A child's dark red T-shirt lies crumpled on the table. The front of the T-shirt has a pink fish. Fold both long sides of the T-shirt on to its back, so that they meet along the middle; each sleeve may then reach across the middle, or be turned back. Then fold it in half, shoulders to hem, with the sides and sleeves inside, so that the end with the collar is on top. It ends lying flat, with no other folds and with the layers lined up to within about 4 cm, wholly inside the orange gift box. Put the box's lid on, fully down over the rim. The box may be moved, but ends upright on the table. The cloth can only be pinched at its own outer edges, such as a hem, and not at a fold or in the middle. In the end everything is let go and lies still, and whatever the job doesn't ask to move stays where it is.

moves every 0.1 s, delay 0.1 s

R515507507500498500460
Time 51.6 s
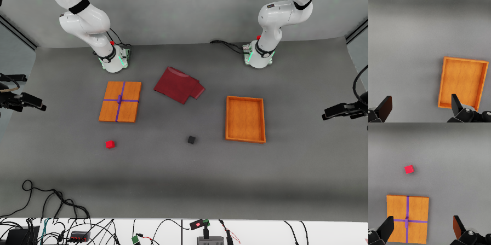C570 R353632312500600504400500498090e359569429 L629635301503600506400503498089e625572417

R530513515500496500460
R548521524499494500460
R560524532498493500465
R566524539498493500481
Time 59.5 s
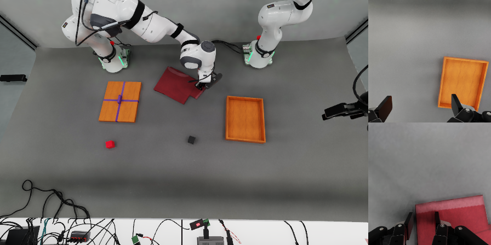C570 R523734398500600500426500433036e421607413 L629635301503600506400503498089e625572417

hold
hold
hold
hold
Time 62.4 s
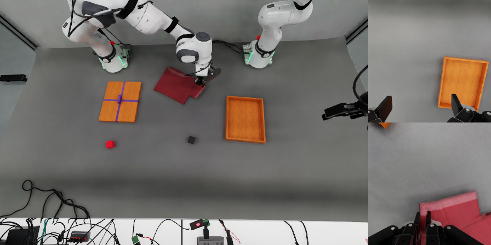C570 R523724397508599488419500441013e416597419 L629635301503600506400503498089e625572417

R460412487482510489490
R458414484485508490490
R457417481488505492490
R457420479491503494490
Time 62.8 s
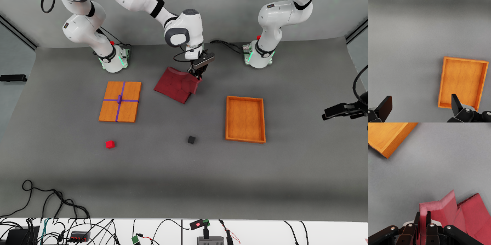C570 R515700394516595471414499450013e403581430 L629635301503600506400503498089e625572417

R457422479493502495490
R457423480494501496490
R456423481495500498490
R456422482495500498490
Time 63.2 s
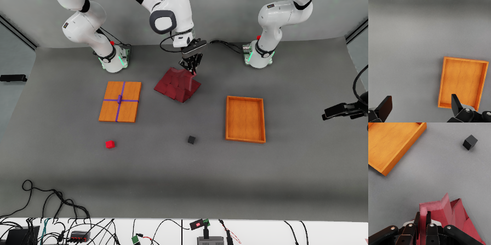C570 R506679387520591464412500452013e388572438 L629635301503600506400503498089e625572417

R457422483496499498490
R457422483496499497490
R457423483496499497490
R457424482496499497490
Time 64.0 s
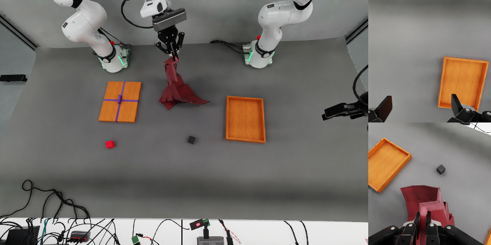C570 R485637374523587457413498451012e362566453 L629635301503600506400503498089e625572417

R459429470499492498490
R460431468500491498490
R460433465500489498490
R460435464501488498490
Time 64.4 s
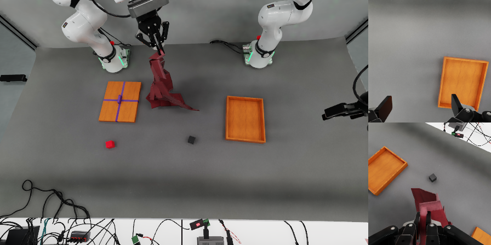C570 R473618364526586457416498446012e354567457 L629635301503600506400503498089e625572417

R460436463501488498490
R461436462501488498490
R462436462500487498490
R463436463500487498490
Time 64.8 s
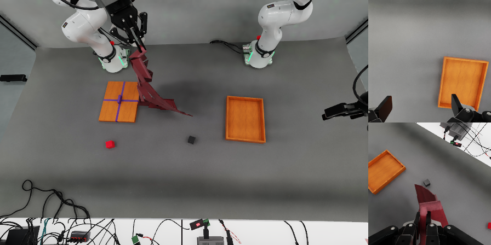C570 R460601352530587460422499437012e350567456 L629635301503600506400503498089e625572417

R469443466500488498490
R475449469500489498490
R488465478500492499490
R499479485500495499490
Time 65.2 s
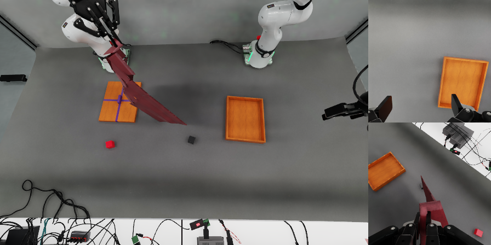C570 R448586343535586463429499430012e349567454 L629635301503600506400503498089e625572417

R506489492501497499490
R508493495501497499490
R506492497501497499490
R504491498500497498490
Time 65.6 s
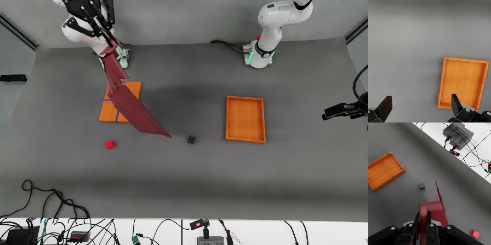C570 R448585341535586464430499428012e351567452 L629635301503600506400503498089e625572417

R503491498
R501494498
R501497499
hold
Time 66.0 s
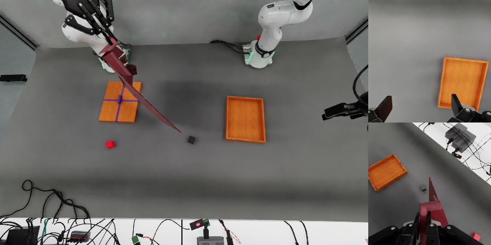C570 R448582340537586465432500427012e352567451 L629635301503600506400503498089e625572417

hold
hold
hold
hold
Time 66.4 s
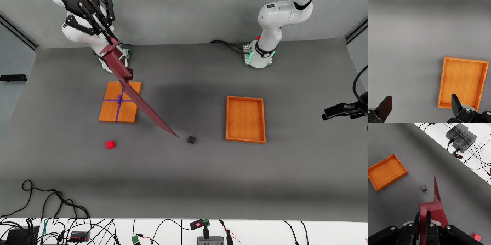C570 R449582340538586465432500427012e352567451 L629635301503600506400503498089e625572417

hold
hold
hold
hold
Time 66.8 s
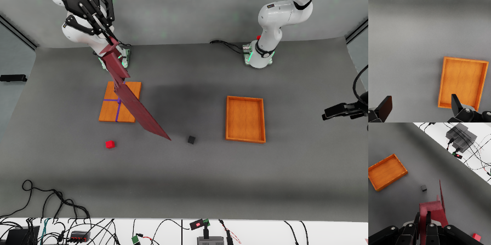C570 R449582340538586465432500427012e352567451 L629635301503600506400503498089e625572417

hold
hold
hold
hold
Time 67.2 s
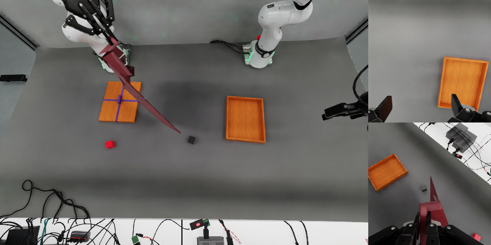C570 R449582340538586465432500427012e352567451 L629635301503600506400503498089e625572417

hold
hold
hold
hold
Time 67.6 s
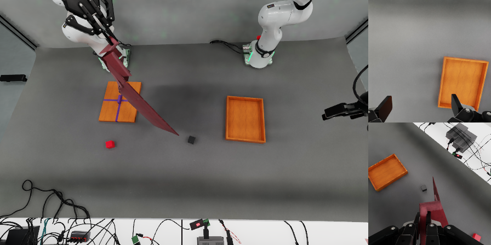C570 R449582340538586465432500427012e352567451 L629635301503600506400503498089e625572417

hold
hold
hold
hold
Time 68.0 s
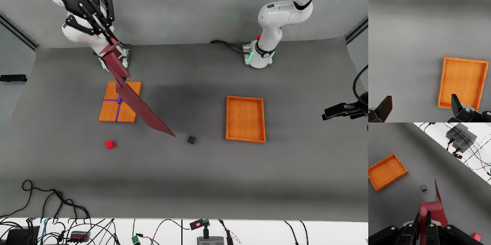C570 R449582340538586465432500427012e352567451 L629635301503600506400503498089e625572417

hold
hold
hold
hold
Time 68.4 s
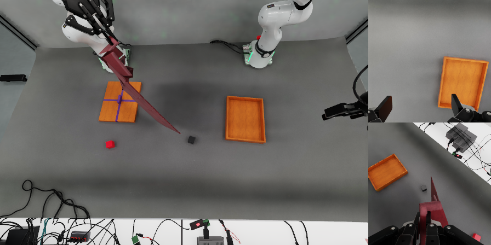C570 R449582340538586465432500427012e352567451 L629635301503600506400503498089e625572417

hold
hold
hold
hold
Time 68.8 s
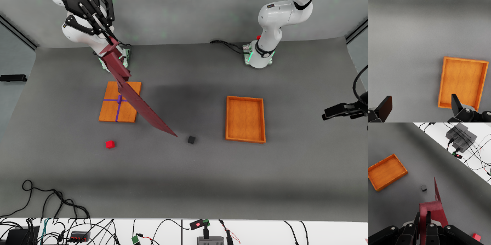C570 R449582340538586465432500427012e352567451 L629635301503600506400503498089e625572417

hold
hold
hold
hold
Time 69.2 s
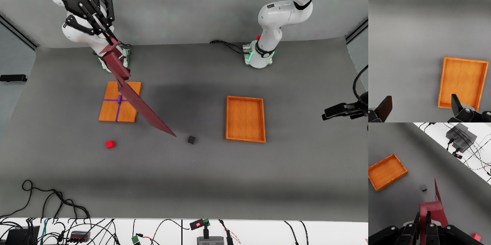C570 R449582340538586465432500427012e352567451 L629635301503600506400503498089e625572417

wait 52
R505504506
R510507512
R515511517500499500490
R516512520
R517515523500498501490
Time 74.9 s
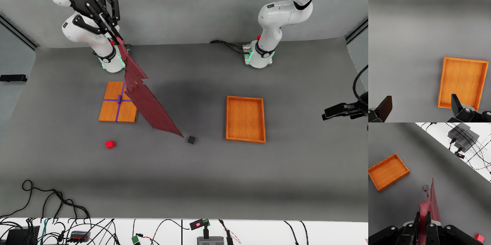C570 R452584343538586466432500426012e352567452 L629635301503600506400503498089e625572417

R518518525
R521525528500498501490
R523532530499498500490
R526540533499497500490
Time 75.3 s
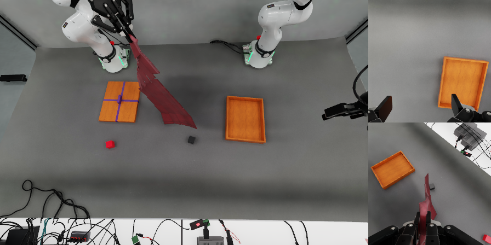C570 R459590351538586467434501425012e351567454 L629635301503600506400503498089e625572417

R526546535499497500490
R527552537500497501490
R527554538500497501490
R528555538500497501490
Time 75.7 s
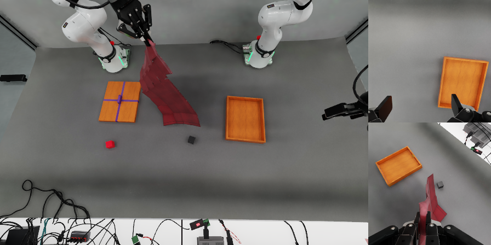C570 R469604361539586468436500423012e350567456 L629635301503600506400503498089e625572417

R528555537500496500490
R528555536500496500490
R528555535500497500490
R530555535500497501490
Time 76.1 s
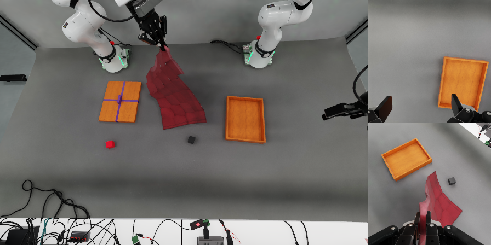C570 R478622372540586470439500421012e351567457 L629635301503600506400503498089e625572417

R533555534500497501490
R536556532500497501490
R538558531501496501490
R539559530501496501490
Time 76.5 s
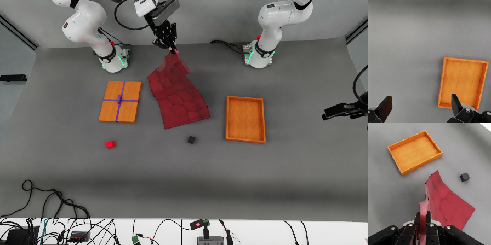C570 R486639384541586470441500419012e355567457 L629635301503600506400503498089e625572417

R539559530501496502490
R540559530501496502490
R540559531502496502490
R540560530502496502490
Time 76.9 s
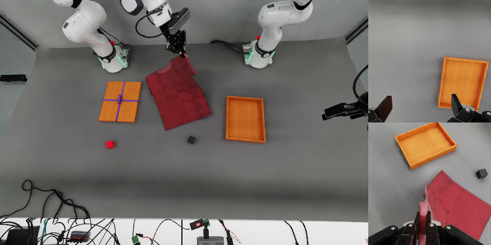C570 R496656395541587472445499417012e364566453 L629635301503600506400503498089e625572417

R540560530502495502490
R541561529502495502490
R542561529502495502490
R543558528502496502490
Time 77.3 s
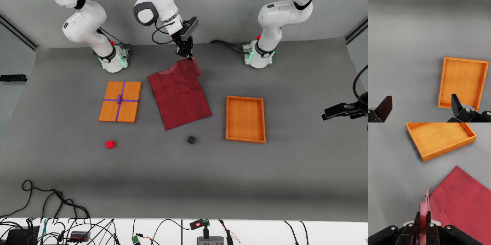C570 R505674406541588475449499414012e376568447 L629635301503600506400503498089e625572417

R545556527502496502490
R544553526502496502490
R544550524502496502490
R541547520502496503490
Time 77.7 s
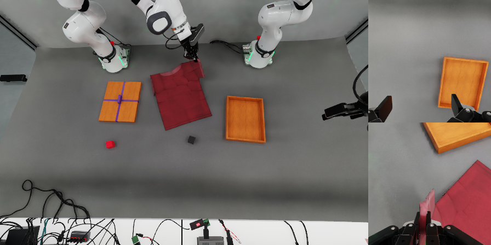C570 R513690417540589479453500411012e389572440 L629635301503600506400503498089e625572417

R539544517501496503490
R537541515501497503490
R535539514500497503490
R534538514500497503490
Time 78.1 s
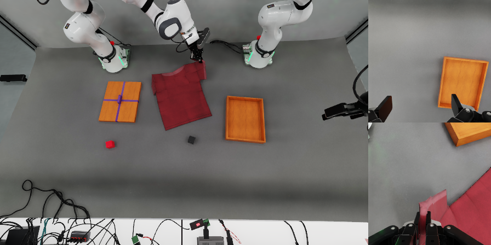C570 R521701425539591483458501409012e401578436 L629635301503600506400503498089e625572417

R533538513500497503490
R532538512499497503490
R531538511499497503490
R525530505498498502490
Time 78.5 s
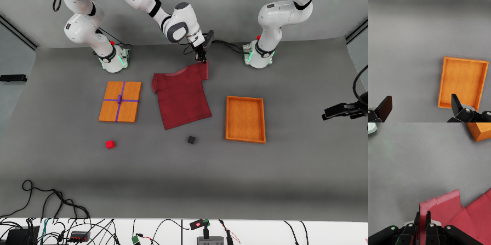C570 R528710432538592487462502408012e409584435 L629635301503600506400503498089e625572417

R518521498498500502490
R513513493497501501490
R509507490497501501490
R508505490497501501490
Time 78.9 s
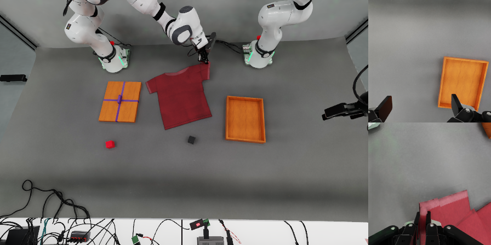C570 R531715435537592488463503407012e414588434 L629635301503600506400503498089e625572417

R507506491497501501490
R506506493497501502490
R504506497
R503505499
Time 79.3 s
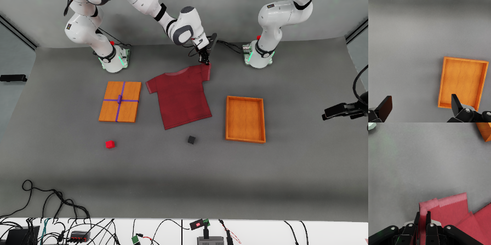C570 R533716432537592486462500407012e415589434 L629635301503600506400503498089e625572417

R502502500
hold
R499499499
R498498499
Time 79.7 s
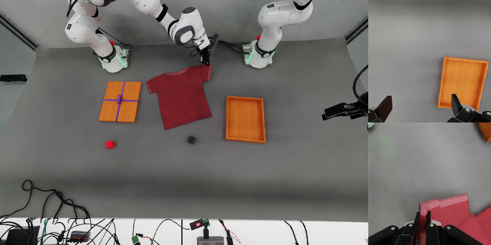C570 R534717432536592485462500407012e417590435 L629635301503600506400503498089e625572417

R498499500
R498499500
R498499500
R498499500
R498499500
R498499500
R498499500
R498499500
R498499500
R498499500
R498499500
R498499500
R498499500500500500524 L489509510500499500460
R498499500500500500524 L478518520500499500460
R498499500500500500524 L464528533499497500460
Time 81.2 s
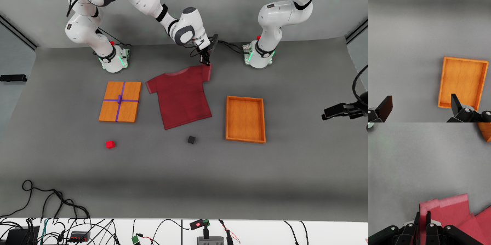C570 R534717432536592485462500407017e417590435 L628636301503600506400503498080e625572417

R498499500500500500514 L454534544498497500465
R500482503 L450536553498496500482
R503465506501500500500 L450536558498496501487
R484465495504506502500 L451536560498495501500
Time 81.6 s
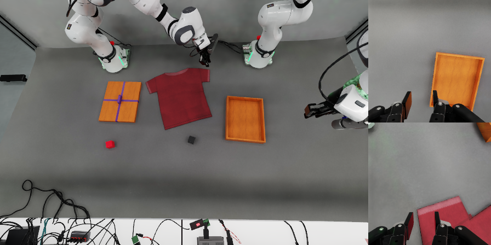C570 R534716432536592485462499407036e416589435 L615646309504600506400504497037e622569424

R465471484507511504500 L453537559497495502500
R445488472509514505500 L453538557497495502500
R434502465510515506500 L453538556497495502500
R430509464511516506500 L454537555498494501500
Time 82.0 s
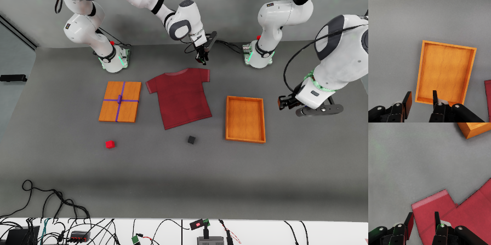C570 R526708427532594485450503413036e408583434 L600658324503600506400504494036e620566436

R432510467511516505500 L454536554498494501500
R435509469510516504500 L454536553497495502500
R437507469510516504500 L454536552497495502500
R438506469509516504500 L456536552497495502500
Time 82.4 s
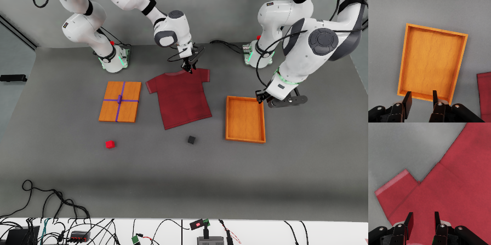C570 R504712414522597488434506425036e398578431 L585670338503600505401503490036e618565443

R440505468508516504500 L456535552497494501500
R440505467508516504500 L456534551497494501500
R440505468507516504500 L456534551497494502500
R440505467507516505500 L457534550498495502500
